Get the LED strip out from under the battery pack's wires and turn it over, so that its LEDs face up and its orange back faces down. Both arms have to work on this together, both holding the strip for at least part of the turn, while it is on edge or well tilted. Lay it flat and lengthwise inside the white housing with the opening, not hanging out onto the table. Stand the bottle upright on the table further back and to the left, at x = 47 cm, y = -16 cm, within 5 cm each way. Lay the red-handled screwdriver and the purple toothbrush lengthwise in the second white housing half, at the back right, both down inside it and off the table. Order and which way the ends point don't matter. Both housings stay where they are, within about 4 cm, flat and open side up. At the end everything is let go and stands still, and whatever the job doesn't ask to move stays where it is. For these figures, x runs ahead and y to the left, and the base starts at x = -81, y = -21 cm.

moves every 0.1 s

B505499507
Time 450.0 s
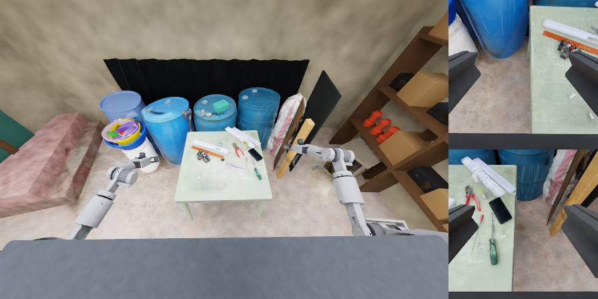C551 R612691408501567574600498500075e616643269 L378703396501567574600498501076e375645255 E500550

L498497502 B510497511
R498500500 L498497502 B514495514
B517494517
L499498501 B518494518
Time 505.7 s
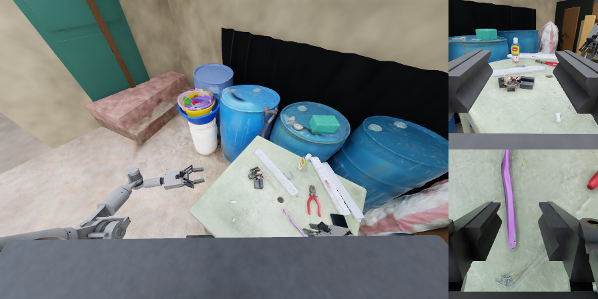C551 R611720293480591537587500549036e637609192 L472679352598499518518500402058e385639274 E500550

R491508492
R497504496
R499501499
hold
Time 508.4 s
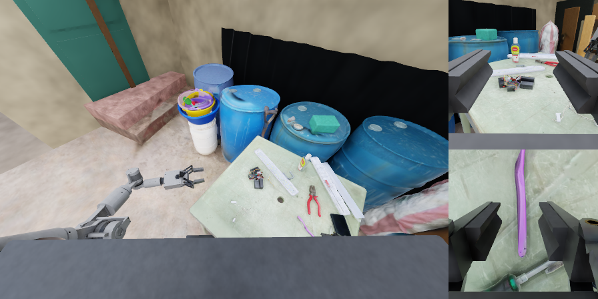C551 R625724283478591536585500552036e652599191 L472679352598499518518500402058e385639274 E500550

R494514512
R495516509501499500500
R496514506
R499512502
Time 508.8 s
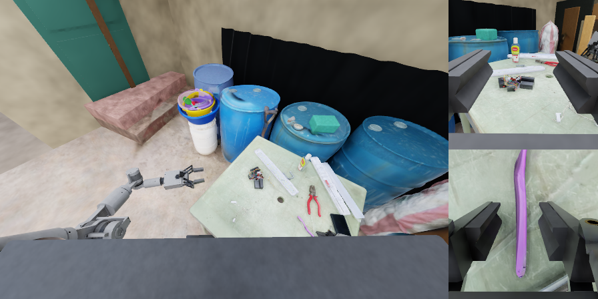C551 R623730286478591536584499554036e651604195 L472679352598499518518500402058e385639274 E500550

R499509501
R500506501
R500502500
hold
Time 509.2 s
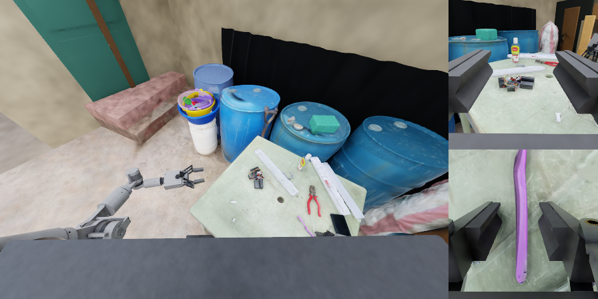C551 R623732286478591536584499554036e651605196 L472679352598499518518500402058e385639274 E500550

hold
hold
R500500501500499500463
R500501500500499500463
R500501500500500500476
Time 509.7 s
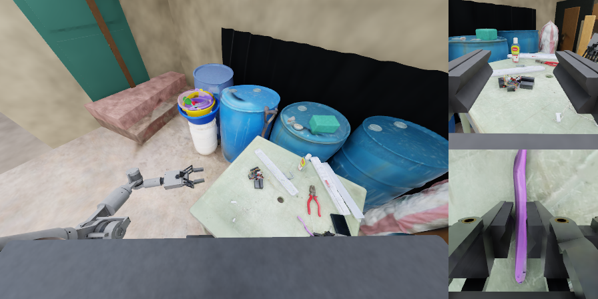C551 R623732286478591536584499554012e651605196 L472679352598499518518500402058e385639274 E500550

R500500500500500500488
R500500500499500500488
R499500500499500500488
R501496502
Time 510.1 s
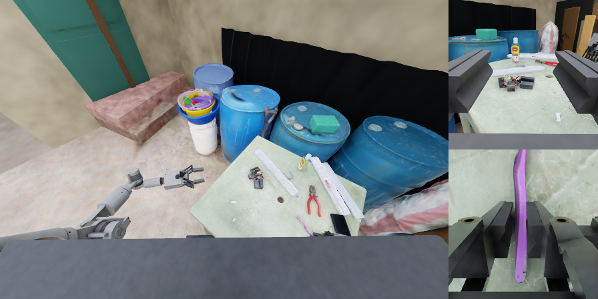C551 R623732286478591535584500554012e651605196 L472679352598499518518500402058e385639274 E500550

R501491502
R504485506
R508480511500501500490
R516479520500503500490
